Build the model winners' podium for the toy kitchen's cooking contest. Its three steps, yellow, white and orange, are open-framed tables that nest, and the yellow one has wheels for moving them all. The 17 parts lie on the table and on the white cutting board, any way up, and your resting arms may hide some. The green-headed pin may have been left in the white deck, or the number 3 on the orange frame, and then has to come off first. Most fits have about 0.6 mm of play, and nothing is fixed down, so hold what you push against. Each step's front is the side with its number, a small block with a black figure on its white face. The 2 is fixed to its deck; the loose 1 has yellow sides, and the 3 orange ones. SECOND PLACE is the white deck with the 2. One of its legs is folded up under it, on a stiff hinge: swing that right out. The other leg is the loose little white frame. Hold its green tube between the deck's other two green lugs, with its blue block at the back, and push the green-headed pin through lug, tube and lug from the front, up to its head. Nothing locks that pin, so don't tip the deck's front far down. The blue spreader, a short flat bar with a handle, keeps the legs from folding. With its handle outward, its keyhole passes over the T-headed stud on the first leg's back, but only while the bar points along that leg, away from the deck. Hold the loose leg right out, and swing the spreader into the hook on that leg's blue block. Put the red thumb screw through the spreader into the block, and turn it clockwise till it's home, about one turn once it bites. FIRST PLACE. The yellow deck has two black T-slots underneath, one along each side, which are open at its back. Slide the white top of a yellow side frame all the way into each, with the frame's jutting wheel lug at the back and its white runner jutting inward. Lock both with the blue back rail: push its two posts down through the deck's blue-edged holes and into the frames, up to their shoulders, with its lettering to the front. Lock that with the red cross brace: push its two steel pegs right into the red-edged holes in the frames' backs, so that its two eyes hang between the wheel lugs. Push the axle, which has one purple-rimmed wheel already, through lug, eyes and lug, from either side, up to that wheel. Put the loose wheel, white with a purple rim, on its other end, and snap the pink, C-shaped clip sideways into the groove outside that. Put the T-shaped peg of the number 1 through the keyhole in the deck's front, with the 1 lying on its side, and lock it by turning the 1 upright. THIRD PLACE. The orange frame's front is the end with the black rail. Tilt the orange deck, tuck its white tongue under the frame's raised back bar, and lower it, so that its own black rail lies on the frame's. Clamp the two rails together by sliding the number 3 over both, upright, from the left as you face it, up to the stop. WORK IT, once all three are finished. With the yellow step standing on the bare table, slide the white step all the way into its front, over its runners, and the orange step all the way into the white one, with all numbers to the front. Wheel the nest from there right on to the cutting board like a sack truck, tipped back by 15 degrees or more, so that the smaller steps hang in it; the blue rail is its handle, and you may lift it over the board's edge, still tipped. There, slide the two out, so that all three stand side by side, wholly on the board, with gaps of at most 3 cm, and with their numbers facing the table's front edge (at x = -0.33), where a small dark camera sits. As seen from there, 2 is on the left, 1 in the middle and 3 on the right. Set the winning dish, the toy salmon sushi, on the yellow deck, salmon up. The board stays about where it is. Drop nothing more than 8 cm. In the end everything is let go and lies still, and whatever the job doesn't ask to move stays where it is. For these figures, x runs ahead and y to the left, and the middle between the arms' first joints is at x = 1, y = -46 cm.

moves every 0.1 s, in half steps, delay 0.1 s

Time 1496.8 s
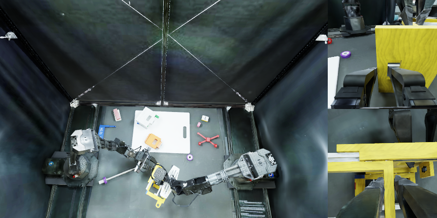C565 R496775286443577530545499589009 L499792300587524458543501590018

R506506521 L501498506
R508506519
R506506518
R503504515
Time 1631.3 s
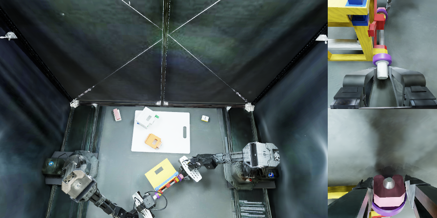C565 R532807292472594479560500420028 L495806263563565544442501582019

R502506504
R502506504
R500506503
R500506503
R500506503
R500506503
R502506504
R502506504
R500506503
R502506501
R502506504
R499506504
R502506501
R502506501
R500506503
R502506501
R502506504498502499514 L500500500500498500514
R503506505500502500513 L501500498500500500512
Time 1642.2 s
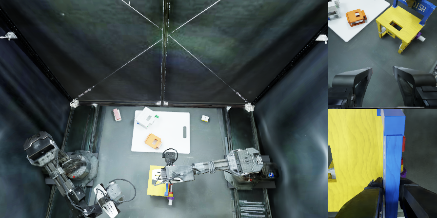C565 R509771283501600500600499499010 L454762268549579538438501578038

R492480504501426506492
R493480497501424506492
R493482492501422506492
R495484491501422506492
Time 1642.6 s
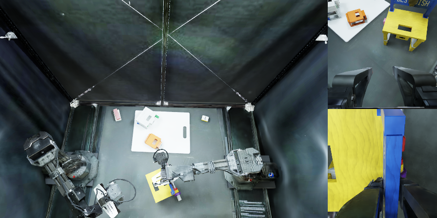C565 R509770283501600500589499546010 L454762268549579538438501578038

R495486491501422506492
R495484491499422507492
R495484491499424507492
R499490492500424503492
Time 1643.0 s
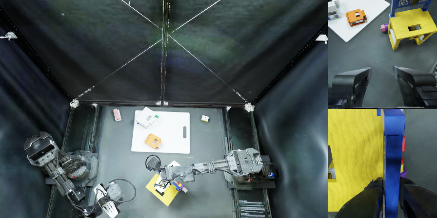C565 R510770282501600500557499582010 L454762268549579538438501578038

R505494491499422502492
R506490492500422503492
R503484490499424504492
R500480490498424506492
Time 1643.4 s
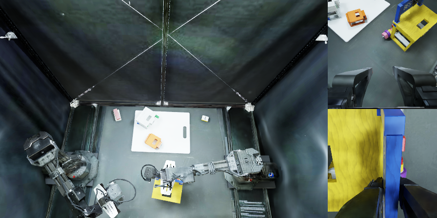C565 R511771281501600501512499599010 L454762268549579538438501578038

R500480490498422506492
R502480491498424506492
R503478490499426507492
R502478488499438507492
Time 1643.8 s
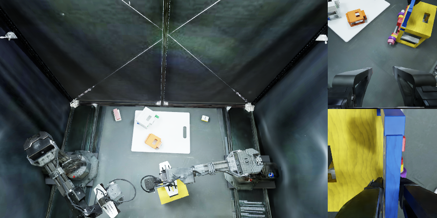C565 R512771281502600500469500595010 L454762268549579538438501578038

R500476490498448506492
R500482490498466506492
R502486491498480506492
R499496492498490506492
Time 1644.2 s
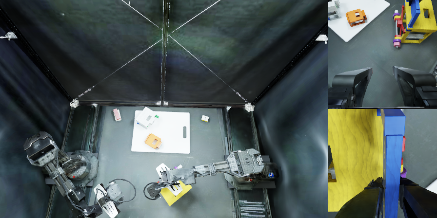C565 R513771281501600501439500580010 L454762268549579538438501578038

R499502492497494503492
R498502490
R499502492
R499500492
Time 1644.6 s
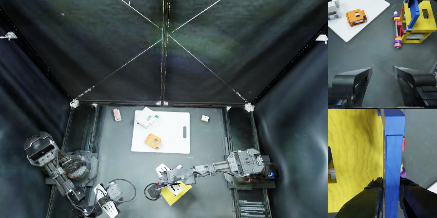C565 R513773281501600501437500578010 L454762268549579538438501578038

R501502493
R502502491
R500500490
R499498494497500503492
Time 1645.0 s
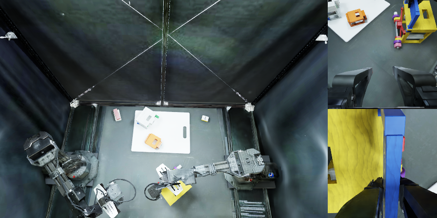C565 R513773281500600501437500578010 L454762268549579538438501578038

R497496497
R498496496
R498496496
R498496493
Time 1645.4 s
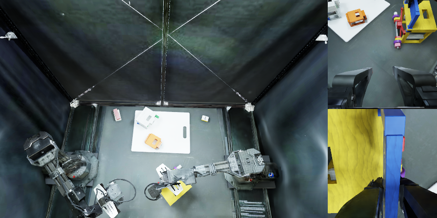C565 R513773281500600501437499578010 L454762268549579538438501578038

R499496494
R498496496
R497494495
R499496494
R498496496
R499496494
R499496494
R499496494
R498496493
R498496496
R499496492497500503524 L505504497
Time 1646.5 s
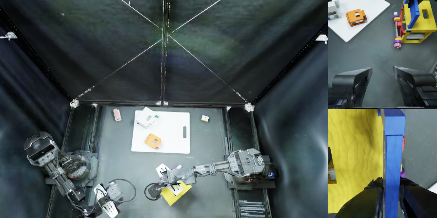C565 R513773281500600501437499578010 L454762268549579538438501578038

R499494492497500503524 L511508493500498500500
R500488500499500502518 L509506495
R501482506500502503500 L508500496
R495476506501502506500 L505498497
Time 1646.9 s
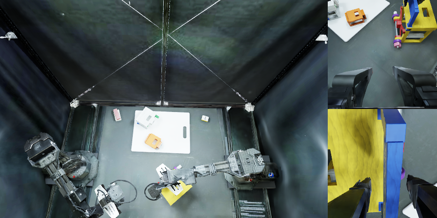C565 R513773281500600501437499578032 L455763267548579539438500578038

R489472501498500509500 L504496498
R490464500498502509500 L504496498
R490454500497502507500 L503496500
R493434499497502507500 L504496498
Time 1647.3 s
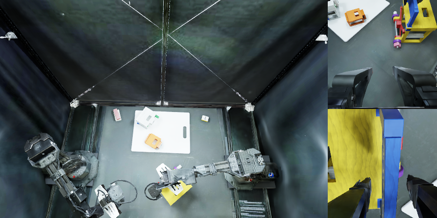C565 R513773281500600501437499578032 L455763267548579539438500578038

R493416499497500507500
R493404505498500506500 L503498500
R494396511497498503500 L503496500
R492414542497494503500
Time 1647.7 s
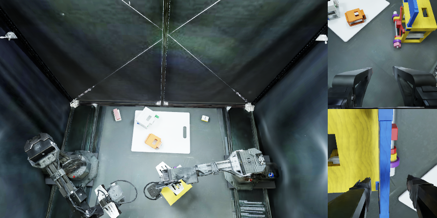C565 R512763281500600501437499578032 L455763267548579539438500578038

R490436566497492503500 L503498500
R496484607497490503500 L507496498
R500518631497486503500 L514492496
R509538644497484503500 L542478496499498502500
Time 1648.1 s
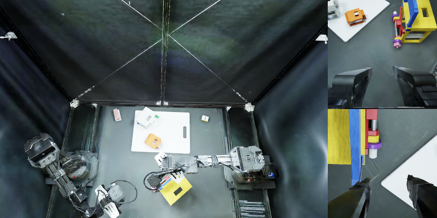C565 R512754295500600501431499573032 L455763267548579539438500578038

R517542648497484503500 L566462494
R527542645497486503527 L602448501
R536544640497484503527 L624442503497498500500
R547546636499484504515 L641456516
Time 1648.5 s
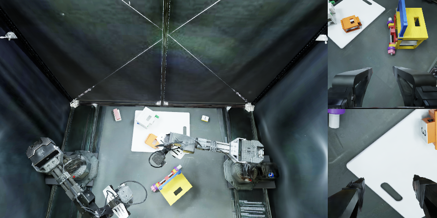C565 R515764321501600500424500565050 L468757266547579539438499578038

R555544635499486504500 L646476526495498496500
R566544628499486504500 L643506536
R574544624500484503500 L640522544497502495500
R585544618500484503500 L611526541
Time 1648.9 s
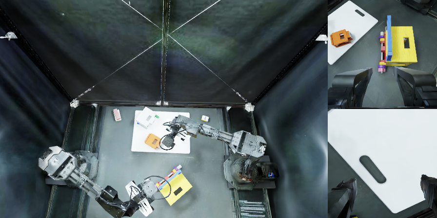C565 R524772342501600500418500557059 L489755270546580538437499578038

R593544614500484503500 L588520535
R603544604499486504500 L552506519497500495500
R610544597501486506500 L529496508
R618546586500486503500 L513488500
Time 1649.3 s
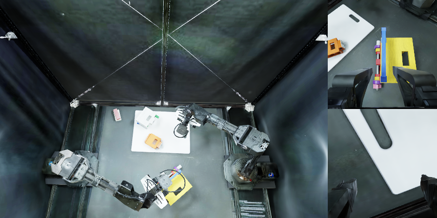C565 R541782362501600500411501546059 L505761277546580538438499578038

R625544578500484503500 L507486498
R622542563500486503500 L504486498
R618540554502488501500 L504488501
R589528533502490501500 L504486498
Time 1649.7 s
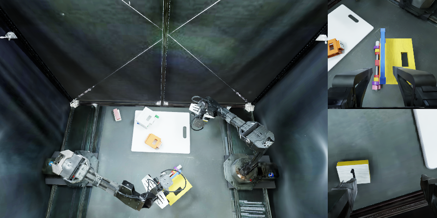C565 R565791378500600500406500535059 L506761277547580538438499578038

R563518520500494503500 L503486500
R532508508 L504488501
R510500503 L503488500
R501500498 L501484498499502494500
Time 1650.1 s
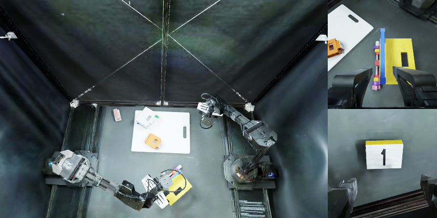C565 R575795382500600500405500531059 L506761277547580538438499578038

R498502499 L498480499
L497482497
L495482496
L497484500
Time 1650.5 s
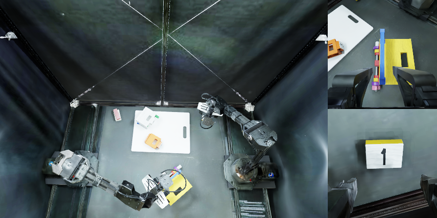C565 R575795382500600501405499531059 L506761277547580538438500578038

L497482500
L498482499
L497482500
L496482499
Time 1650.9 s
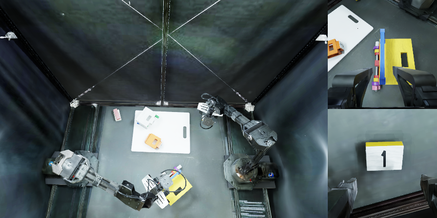C565 R575796382499600500405499531059 L506761277547580538438499578038

L497482497
L498482499
L497482497
L497482500
L497482497
L496482499
L496484499
L496482499
L498480499
L497482497
L498482499
L498484496
L497486497
L498484496
L497482497
L497484497
L497486497
L498484499
L498484496
L498484496
L500484497
L500484497
L500484497
L500484497
L498486499
L500484497
L498486499
L498486499
R500510497500500497500 L502490504
R502520491498500496500 L504494511
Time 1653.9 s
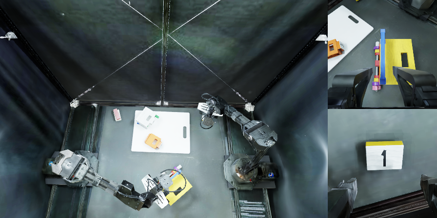C565 R575796382499600500405499531059 L506761277548579538438500579038

R500532490 L513512519501500498500
R499542492 L521528522
R498546493 L526536529
R496546492497498497500 L529540528
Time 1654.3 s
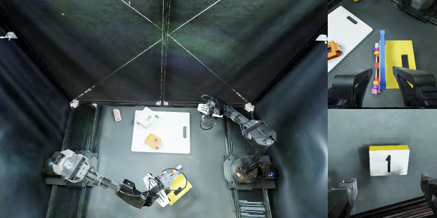C565 R576799382500600500405500532059 L508763279549579538439500579038

R496542492 L524536525
R496538492 L521534522
R495530493 L518526519
R496526492 L516522515
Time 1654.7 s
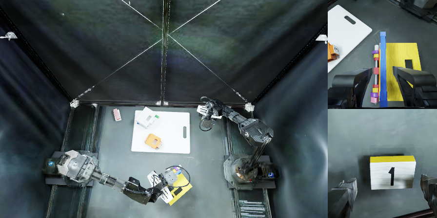C565 R576805382501600500405501531059 L513769283548579538439500579038

R495520493 L511516512
R496518492 L508510509
R495512493 L504504508
R495510491 L501504506
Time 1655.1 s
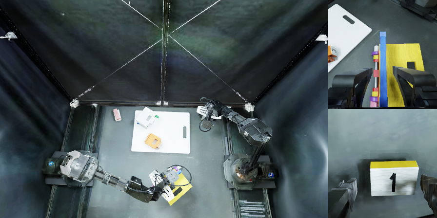C565 R576807382501600500405501531059 L514772284548579538439499579038

R494506495 L503496500497500497500
R493502502500498500500 L503490497
R493502502 L501490498
R494502501 L502490501
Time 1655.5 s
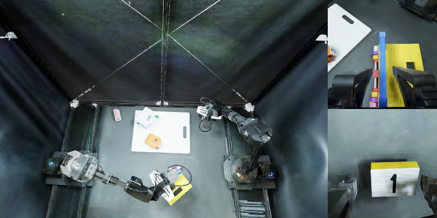C565 R576807381501600500405501531059 L514772284549579537439500579038

R493502499 L503490500
R493502499 L503488500
R493502502 L503490500
R493502499 L503490500
R493502499 L503488500
R493502499 L504488501
R494502501 L504488501
R493500502 L503490500
R493502499 L503490500
R494502501 L503490500
R493500502 L504488501
R494502501 L503490500
R494502501 L503490500
R494502501 L504488501
R496502499500500500460 L504488501498500496462
R494502501500500500460 L504484501499498494462
R494502501500500500460 L504484501499500494476
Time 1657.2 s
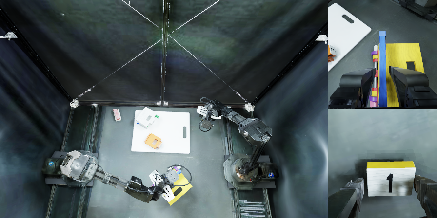C565 R576807382501600500405501531044 L514772284548579537439500579017

R493502499500498500460 L503484500498500496492
R494504498500500500460 L503486500498500496492
R494502501500500500460 L502488501498500496492
R494502501 L503486500
R494502501 L501486498
R494502501 L502486501
R494502498 L502486501
R496502499 L502486501
R494502501 L502486501
R494502498 L500486500
R496502499 L502486501
R494502501 L502486501
R494502501 L500486503
R496502499 L502486501
R489488504502498501490 L502482501
R482474506503496503490 L503478500498498493491
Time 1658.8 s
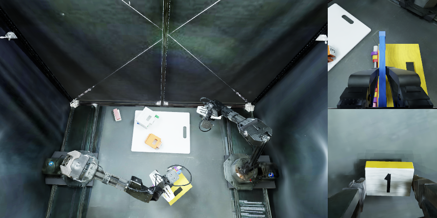C565 R576807382501600500405501531042 L515772284549579537439501579010

R482462488503500500490 L500490500498498496491
R484454469501504496490 L499500504501500498491
R478448436503512490490 L499502502
R473446409506518487490 L499502502
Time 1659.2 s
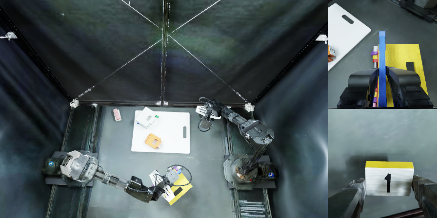C565 R574801379502600501406502534042 L515772284549579537439501579010

R470448381514522483490
R471452364518524481490
R475458356525518482490
R478458356530510486490
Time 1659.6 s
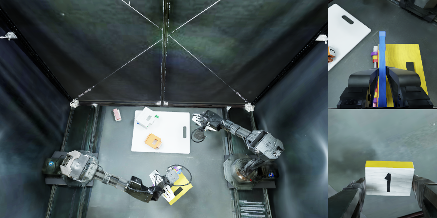C565 R568792359512599508414506550042 L515772284549578537439501579010

R482462357538500492490
R482462360544492497490
R486468365547486505490
R485470369551482510490
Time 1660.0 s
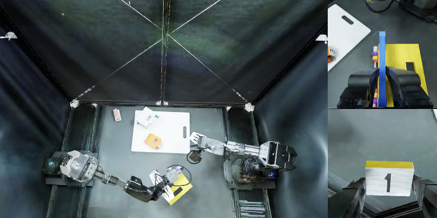C565 R564785337516595526416499554042 L515772284550578537439501579010

R484480379549480516490
R482486385549478519490
R483486388544476528490
R484484389542474534490
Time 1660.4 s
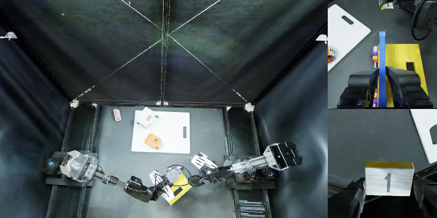C565 R560781314503584554414476544042 L515772284550578537439501579010

R487478389533472542490
R491476390528470548490
R492472386521472553490
R489470383514472555490
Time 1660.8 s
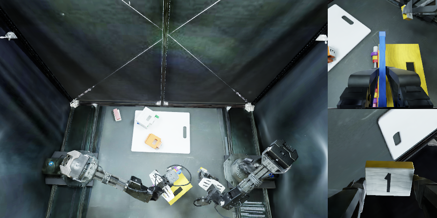C565 R558776292471567568421443523042 L515772284550578537439501579010

R479476393513482554490
R468482402512490551490
R456494418514502550490
R447502426515508548490
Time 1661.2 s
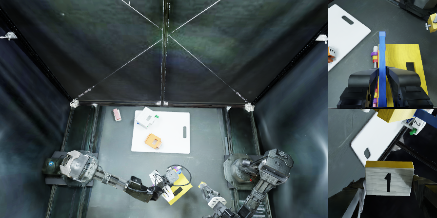C565 R554773275447549569441420512042 L515772284550578537439501579010

R444514429515508545490
R444520429513506547490
R449530430512504548490
R453536431512502548490
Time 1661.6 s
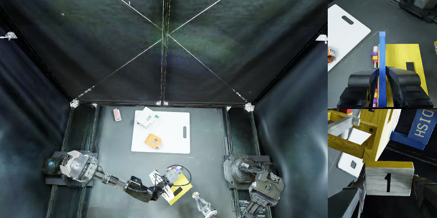C565 R544776264442527576466406508042 L515772284550578537439501579010

R456538446510502544490
R457536460510500539490
R464528481506500528490
R467520496502498520490
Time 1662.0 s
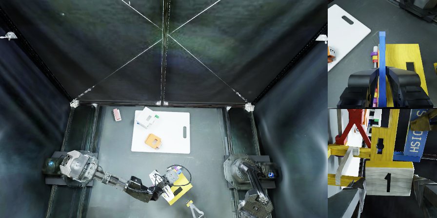C565 R538782256439510578487401502042 L515772284550578537439501579010

R473508514501498511490
R480498522499498507490
R485496519
R490496515
